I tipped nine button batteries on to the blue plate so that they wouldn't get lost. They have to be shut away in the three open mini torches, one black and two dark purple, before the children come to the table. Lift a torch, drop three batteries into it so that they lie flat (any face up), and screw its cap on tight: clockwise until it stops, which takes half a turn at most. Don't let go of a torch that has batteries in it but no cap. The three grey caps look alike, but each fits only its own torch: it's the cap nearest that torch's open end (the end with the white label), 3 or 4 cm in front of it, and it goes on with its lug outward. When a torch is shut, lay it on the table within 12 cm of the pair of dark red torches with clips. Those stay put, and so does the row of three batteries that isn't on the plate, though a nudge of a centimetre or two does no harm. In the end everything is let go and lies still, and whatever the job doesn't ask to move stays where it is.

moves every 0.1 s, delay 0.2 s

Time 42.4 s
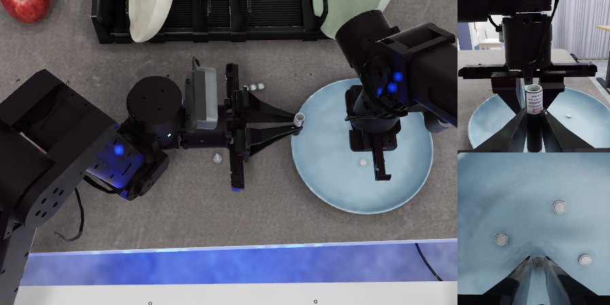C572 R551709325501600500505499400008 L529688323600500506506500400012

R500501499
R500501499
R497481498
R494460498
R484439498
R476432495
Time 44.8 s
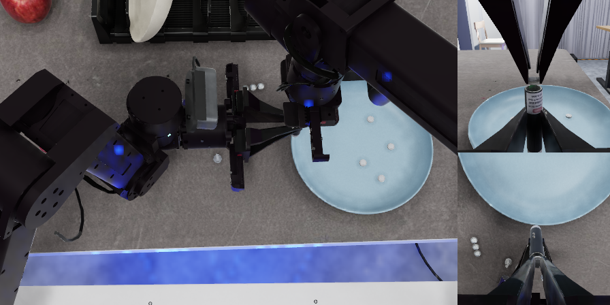C572 R527680322501600499505499400008 L529688323600500506506500400012

hold
R500502500500500500510
R500501500500500500510
R499501500500499500507
hold
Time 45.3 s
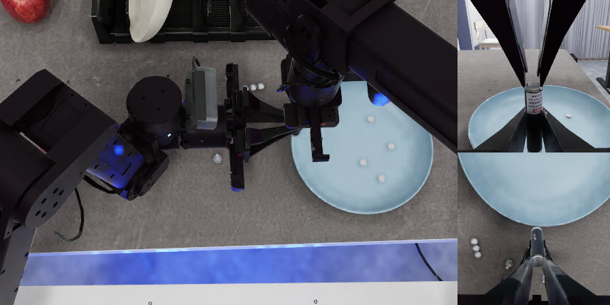C572 R527681322500600499505499400016 L529688323600500506506500400012

hold
hold
R516501495
R533502491
R544520488
R544539489
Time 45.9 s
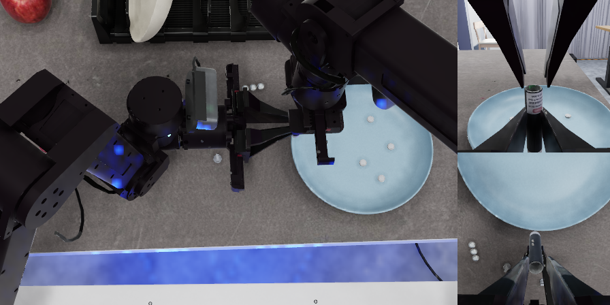C572 R533681321501600499505499400017 L529688322600501506506500400012

R538549491
R532548495
R520538498503499501500
R512529501503499501500
R504514504503499501500
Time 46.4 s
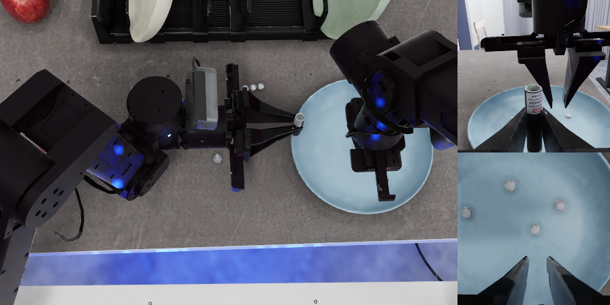C572 R552702315501600497505497400017 L529688322600501506506500400012

R501505503
R499499502
R500499500
hold
hold
